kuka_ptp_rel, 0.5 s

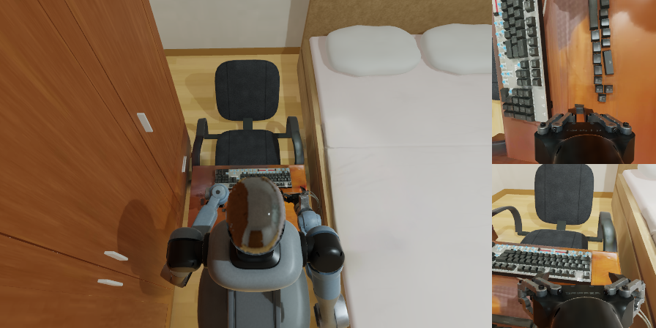R joints -89 80 30 116 6 -31 -5, 410 -205 140, 79 13 -60, 15 -99 -2, 104. L joints 61 -74 -8 -107 84 24 83, 372 162 68, 26 5 -96, -96 4 -26, 14. Camera -166 15 1526, 46 1 -89, -1 -100 -1

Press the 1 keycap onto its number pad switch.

L: PTP_REL {A1 -9.67, A2 -0.76, A3 1.17, A4 6.89, A5 -3.06, A6 -0.22, A7 1.80}
L: GRIP(9.1)
